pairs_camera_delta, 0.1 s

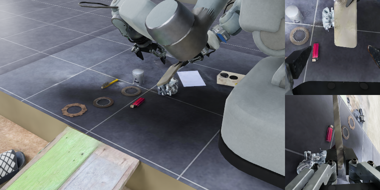R 150 -124 1345, -79 61 5, -60 -75 -26, 10. L 44 -132 1219, 32 46 83, 87 22 -45, 94. Camera 734, 0 -87 -50

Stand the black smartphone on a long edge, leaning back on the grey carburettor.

R: position x=+7 y=+2 z=+9 rotation rx=-6.0 ry=+5.2 rz=-4.0 grip=-10 | L: position x=+0 y=+0 z=-1 grip=+1
